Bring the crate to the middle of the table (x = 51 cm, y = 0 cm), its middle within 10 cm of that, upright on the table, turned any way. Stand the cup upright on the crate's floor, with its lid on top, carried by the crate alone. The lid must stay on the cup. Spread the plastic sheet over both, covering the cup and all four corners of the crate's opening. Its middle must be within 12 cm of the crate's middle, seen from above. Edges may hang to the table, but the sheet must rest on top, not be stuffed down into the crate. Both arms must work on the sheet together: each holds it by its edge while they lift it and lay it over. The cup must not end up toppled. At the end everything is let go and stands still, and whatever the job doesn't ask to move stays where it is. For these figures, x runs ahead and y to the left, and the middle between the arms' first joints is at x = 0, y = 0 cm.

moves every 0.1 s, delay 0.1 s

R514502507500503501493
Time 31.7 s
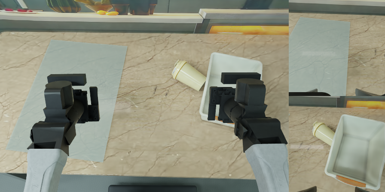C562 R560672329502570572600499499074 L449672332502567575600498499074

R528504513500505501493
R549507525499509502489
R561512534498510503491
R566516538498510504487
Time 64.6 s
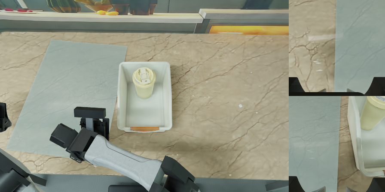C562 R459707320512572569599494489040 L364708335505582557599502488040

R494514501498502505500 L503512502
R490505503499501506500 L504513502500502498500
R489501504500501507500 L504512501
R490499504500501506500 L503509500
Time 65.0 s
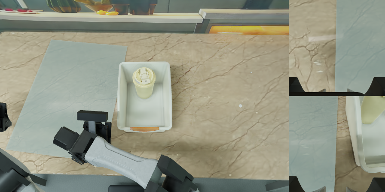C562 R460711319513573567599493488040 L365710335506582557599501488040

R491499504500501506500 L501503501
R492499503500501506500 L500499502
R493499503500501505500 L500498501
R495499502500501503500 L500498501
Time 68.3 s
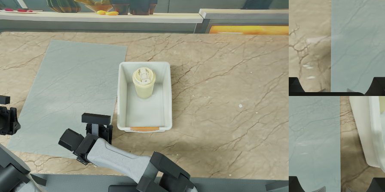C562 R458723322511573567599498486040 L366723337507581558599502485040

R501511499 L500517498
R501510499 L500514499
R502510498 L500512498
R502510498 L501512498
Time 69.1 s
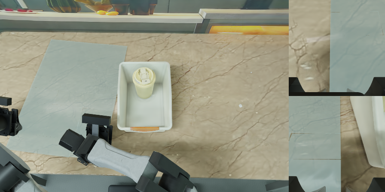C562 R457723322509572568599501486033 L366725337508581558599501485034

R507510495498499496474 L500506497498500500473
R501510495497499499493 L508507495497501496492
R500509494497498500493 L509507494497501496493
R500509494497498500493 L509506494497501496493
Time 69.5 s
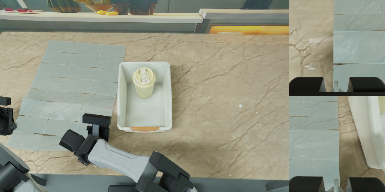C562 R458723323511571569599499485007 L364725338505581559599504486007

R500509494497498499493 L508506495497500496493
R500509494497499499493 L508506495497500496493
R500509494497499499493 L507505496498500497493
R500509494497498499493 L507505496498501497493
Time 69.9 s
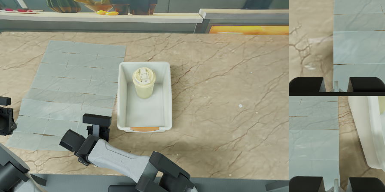C562 R458723323511571569599499485007 L364725338505581559599504486007

R500509494496498499493 L507505496498501497493
R500509494496498499493 L507505496498500497493
R500509494497499499493 L507504496498500497493
R500509494497499499493 L507504496498500497493
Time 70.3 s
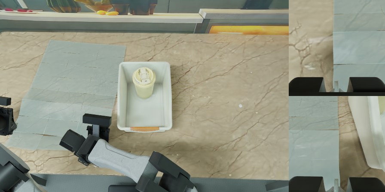C562 R458723323511571569599499485007 L364725338505581559599504486007

R503497500499497499493 L509489498501499497493
R505486505502496499493 L511474500505497496493
R509470513506494499493 L514453502510495496493
R512454520509493499493 L516433505515493496493
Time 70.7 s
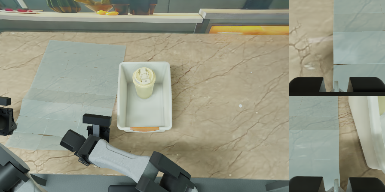C562 R460723323511571570599498486007 L365725337505581559599503487007

R508440526512493501493 L511420511519493498493
R500426529516492504493 L503414517522493502493
R496422528517492506493 L495423519521494505493
R500425525517493504493 L490433517519494508493
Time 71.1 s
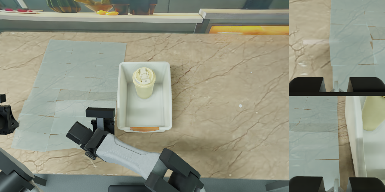C562 R464715329510567574600495492007 L373712336510576564600493493007

R504438521514495502493 L486448515516496509493
R507450517512497501493 L484457513514497510493
R507463511509498500493 L482461513513498511493
R506470507507499500493 L480462513512498512493
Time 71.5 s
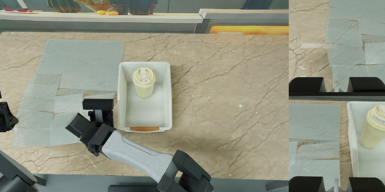C562 R464704335503560580600497498007 L376707337511573567599489496007

R504471505506500501493 L479461513512498513493
R503471504506500502493 L479461513512498513493
R503471504506501502493 L480462514512499513493
R503471504506501502493 L482469514511499512493
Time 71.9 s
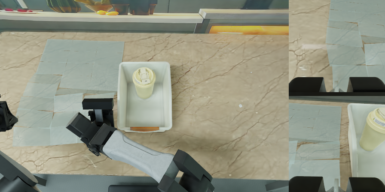C562 R464703335503559581600496499007 L375702338508571570600492496007

R503473503505501502493 L484480511508499509493
R502480503504501502493 L487490508505499506493
R500489502 L491497505502500503493
L494499502
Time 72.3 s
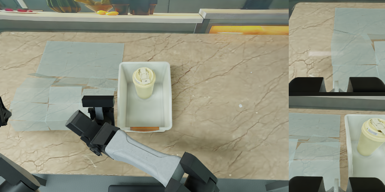C562 R465696336503555584600499498007 L372697340503566575600500496007

R499503500 L496501501
R499503500 L497503501
R499503500 L499505500
R499503500 L500505500
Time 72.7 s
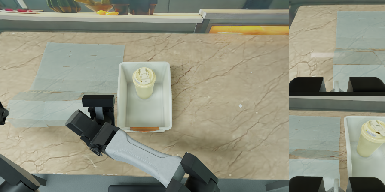C562 R465696336503555584600499497007 L371696341502565576600501497007

R499503500 L501506499
R499503500 L501507499
R499503500 L501506499
R499504499 L501504499
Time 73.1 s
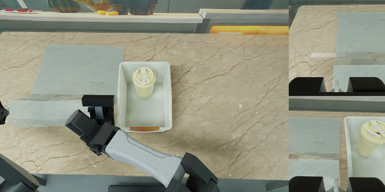C562 R465695336503554584600499497007 L371697341502565576600501497007

R500504499 L501501499
R500505499
R500505499
R500505499
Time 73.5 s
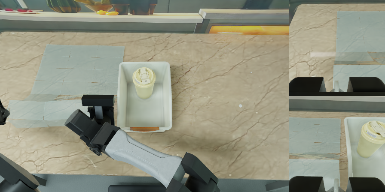C562 R465695336503554584600499497007 L371697341503566575600500496007

R500505499
R500504499
R500503499
hold
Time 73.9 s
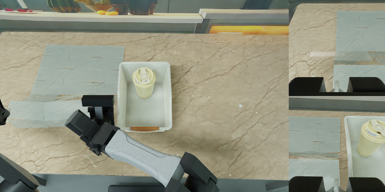C562 R465696336503555584600498497007 L371697341503566575600500496007

hold
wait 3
R499488511505499500493 L500486512506499500493
R499475523511499500493 L499474523511499500493
R498454543520500501493 L498453542520500501493
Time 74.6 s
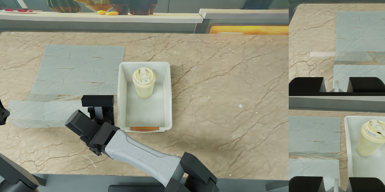C562 R465696337503554584600497499007 L371696342503565576600499497007

R498435559528501502493 L496436556528500501493
R497421568533501502493 L499427566532500501493
R497416571535501502493 L501425569534501500493
R497416569536501501493 L501426568534501499493
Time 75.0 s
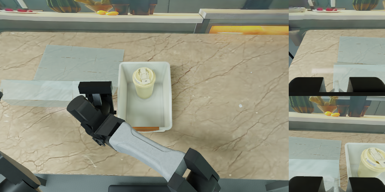C562 R464682352501534594600499499007 L369679356501545589600502498007

R498417566536501500493 L499428567534500498493
R502417563535501499493 L502428565533500497493
R507415561535501499493 L507426564533500497493
R522415554532500500493 L523425558530500498493
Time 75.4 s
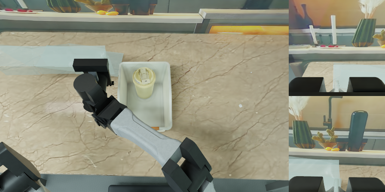C562 R464661373502503600600499498007 L369659376501515599600503498007

R537417548529499499493 L537426552528499498493
R555428534521499499493 L555435539521499498493
R566436525516499499493 L565444530516498497493
R574447513510498499493 L571456518509497497493
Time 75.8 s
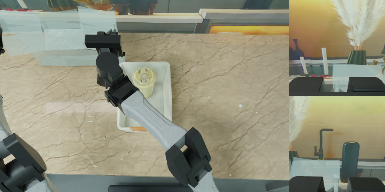C562 R476643390504480598600499496007 L383640392505492600600503495007

R579445502508497500493 L575455507506495497493
R581440495508496502493 L578455498505495498493
R581441491507496503493 L578461494503494498493
R580453489505495503493 L576475493499494498493
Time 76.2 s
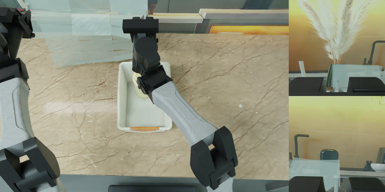C562 R504634395505477597600496494007 L410628398507486599600502493007

R578468489501495502493 L574488494496493498493
R575484483497494501493 L571502487492493498493
R572493477493494500493 L569509479490492498493
R553503454489494500493 L550517456486492499493
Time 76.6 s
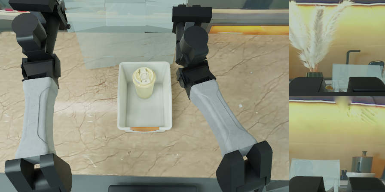C562 R537626393507478597600498493007 L443622395508488599600501492007

R536507434488494501493 L533518436485492499493
R512513418486494502493 L510523420483492500493
R495514412486494502493 L492524414483492500493
R491525415483496502493 L488535416481494501493
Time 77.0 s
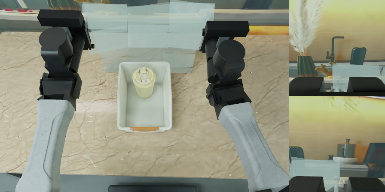C562 R548629374505490599600497495007 L454626377506502600600500494007

R490539418479497501493 L490548419477496501493
R495556423474499501493 L492565425472497501493
R500569427470501500493 L493576428469497501493
R503579432468502500493 L495585433466498500493
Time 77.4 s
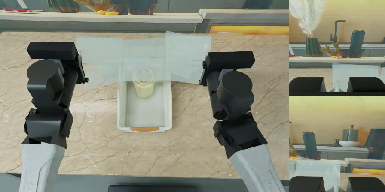C562 R543638347499511599600499501007 L451637349504522597600500496007

R504583435467502499493 L496589435465498500493
R505587441468502499493 L497590442467498501493
R504588446470502499493 L499591446469498501493
R504587454473502500493 L499590454472499501493
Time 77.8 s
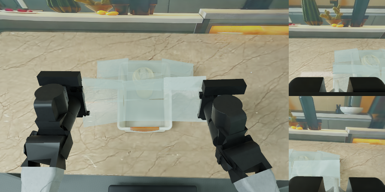C562 R543659331500537593600498501007 L450659334503548588600499497007

R502585460476502500493 L498588461475499500493
R501580468480502501493 L498584469479499500493
R499576474483501501493 L500580475482499500493
R498568481487500502493 L499571483486499501493
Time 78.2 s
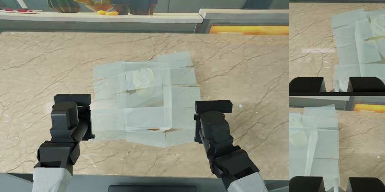C562 R545690318503564577600496499007 L450690320502573568600499497007

R496561489490500503493 L499564491489499501493
R496546495494500503493 L499551497493499501493
R495532500498500504493 L499538500496499501493
R494513504502500504493 L499519504
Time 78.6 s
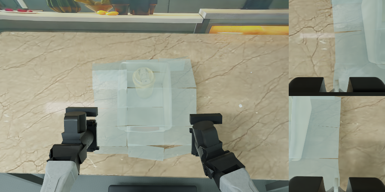C562 R545707313503574567600496500007 L450707316502582557600499497007

R496503506504501503493 L499509505503499501493
R498499504504501502493 L498505502503499501493
R499500502503501502493 L498506500
L499506498
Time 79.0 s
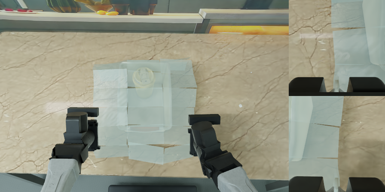C562 R543709314501574568600498501007 L450709318502581559600499497007

L499506498
L499505497
L498502498
L498500499
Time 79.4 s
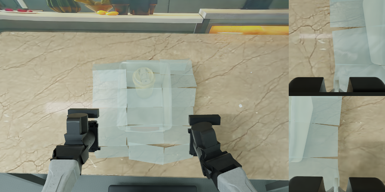C562 R543710315501573569600499500007 L450711317502581559600499497007

L498500499
L498500499
hold
hold
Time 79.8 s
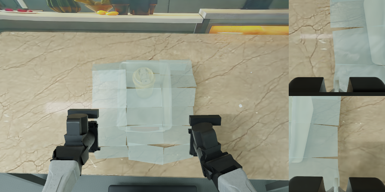C562 R543709315501572569600499500007 L449711317501581559600500498007

hold
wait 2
R501501500499500500519 L500500499499500500519
R501501500499500500519 L500500499499500500519
R501501500499500500518 L500500499499500500518
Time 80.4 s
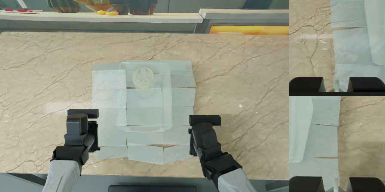C562 R543709315501572569600499500018 L449711317501581559600500498017

hold
L502500500
L502500500
L502500501
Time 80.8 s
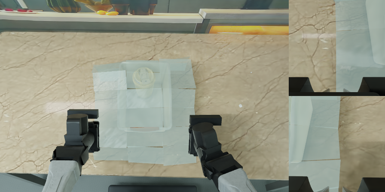C562 R544709315501572569600499500026 L449711317500581559600501499026

R499487497 L502486499
R500474495 L502473497
R504453497 L498453499
R506435501503500500500 L493438502
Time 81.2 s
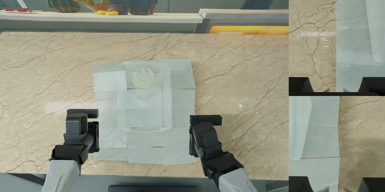C562 R544705313501574567600499500026 L449706316500582558600501499026

R516429506503500500514 L485433505502500499514
R524432506500499499514 L478435504499501499514
R526445504497498498513 L478447501496502500513
R521456501495496497505 L483459500494504500500
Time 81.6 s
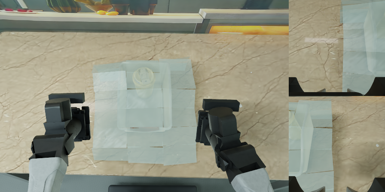C562 R550683318503569572600501495042 L442684321498577563600501503042

R512473498494494497507 L490476497493505499507
R508483496494495497500 L493483495494505499500
R504492495495495498500 L498492495495504499500
R501496496497496499500 L501497496497504499500
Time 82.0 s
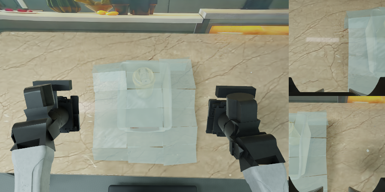C562 R555672319502571570600500497049 L437673321498580560600501502048

R500498498498497499500 L502500498498503499500
R499497500 L502500500499503499500
R500496501 L501499502
R500495502 L500499503
